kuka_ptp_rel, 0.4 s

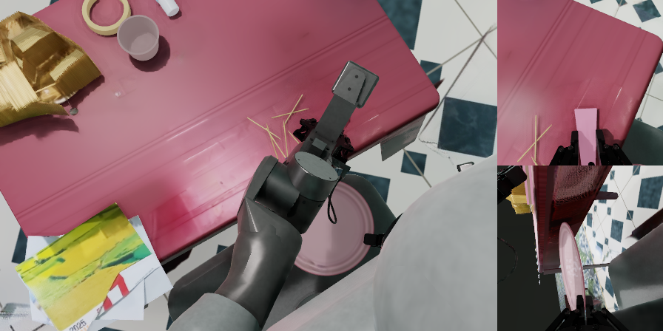R joints -10 9 -40 -5 85 -4 79, 85 -120 -44, 64 70 -31, -21 -22 -95, 2. L joints -9 3 67 -70 -9 37 0, 260 -153 19, 25 -51 -82, -89 -45 0, 22. Camera 118 89 1017, 16 -10 -98, -54 -84 0

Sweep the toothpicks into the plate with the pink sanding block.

R: GRIP(0.0)
L: PTP_REL {A1 -1.45, A2 0.25, A3 1.91, A4 0.78, A5 -2.87, A6 -0.73, A7 1.43}
L: GRIP(10.4)
